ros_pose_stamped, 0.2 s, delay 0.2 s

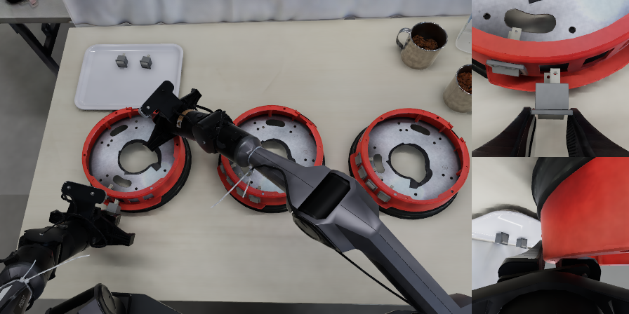R 422 255 67, 45 68 -58, -83 56 0, 13. L 184 322 64, 48 -8 -87, -23 -97 -4, 24. Camera 0 1 853, 38 8 -92, 6 -100 -7
right_pose: {position: {x: 0.4225, y: 0.2547, z: 0.0668}, orientation: {x: -0.419, y: 0.785, z: 0.216, w: 0.401}}
right_gripper: {position: 0.0125}
left_pose: {position: {x: 0.1842, y: 0.3222, z: 0.0639}, orientation: {x: 0.961, y: -0.117, z: 0.250, w: 0.012}}
left_gripper: {position: 0.0241}

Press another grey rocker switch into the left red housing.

right_pose: {position: {x: 0.4123, y: 0.2561, z: 0.0492}, orientation: {x: -0.435, y: 0.787, z: 0.210, w: 0.385}}
right_gripper: {position: 0.0000}
left_pose: {position: {x: 0.1834, y: 0.3221, z: 0.0633}, orientation: {x: 0.960, y: -0.128, z: 0.248, w: 0.012}}
left_gripper: {position: 0.0170}
